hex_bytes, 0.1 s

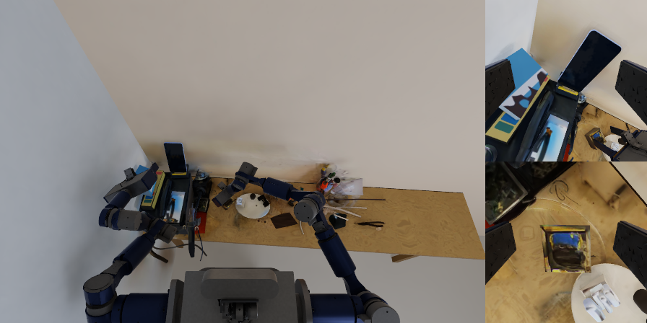R -73 1200 484, -24 94 25, 72 0 70, 85. L -356 911 460, 2 62 78, 89 -37 27, 86. Camera 1294, 1 87 49, 100 -1 0

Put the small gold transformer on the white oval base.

7BC7F788D8037F97FB002800800800800800800000
